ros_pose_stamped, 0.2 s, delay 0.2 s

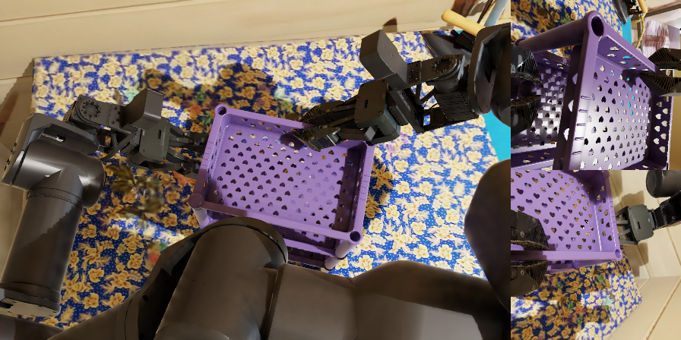R 326 199 303, -14 75 -64, 98 2 -19, 11. L 271 325 217, 16 -81 -56, -98 -20 2, 17. Camera -23 197 1030, 34 7 -94, 24 -97 1
right_pose: {position: {x: 0.3263, y: 0.1986, z: 0.3028}, orientation: {x: -0.664, y: -0.618, z: -0.228, w: 0.355}}
right_gripper: {position: 0.0115}
left_pose: {position: {x: 0.2706, y: 0.3252, z: 0.2175}, orientation: {x: 0.688, y: -0.555, z: 0.358, w: 0.301}}
left_gripper: {position: 0.0167}

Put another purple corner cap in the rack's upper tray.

right_pose: {position: {x: 0.3262, y: 0.1987, z: 0.3029}, orientation: {x: -0.664, y: -0.617, z: -0.229, w: 0.355}}
right_gripper: {position: 0.0000}
left_pose: {position: {x: 0.2597, y: 0.2592, z: 0.1803}, orientation: {x: 0.675, y: -0.568, z: 0.358, w: 0.307}}
left_gripper: {position: 0.0000}
